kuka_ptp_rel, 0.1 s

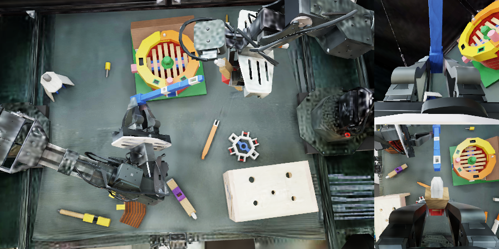R joints -10 -13 -4 5 89 -6, 32 -129 339, -3 30 -95, 100 -3 -4, 22. L joints -23 31 -3 63 116 106, 27 77 214, 97 21 -16, 1 -62 -78, 17. Camera -191 -26 901, 23 -2 -97, -5 -100 0

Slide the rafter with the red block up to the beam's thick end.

R: PTP_REL {A1 0.08, A2 0.43, A3 0.00, A4 0.05, A5 -0.66, A6 -0.30}
R: GRIP(0.0)
L: GRIP(0.0)
